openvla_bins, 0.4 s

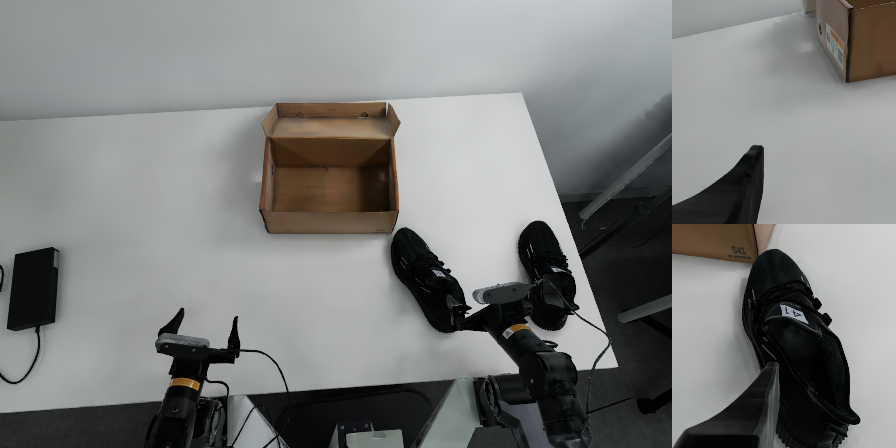R 282 145 829, -18 -36 92, 98 -18 13, 100. L -257 192 824, 5 -68 73, 98 18 9, 100. Camera 963, 0 -43 -90

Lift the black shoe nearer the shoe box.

114 122 132 67 122 99 255 128 128 128 128 128 128 255
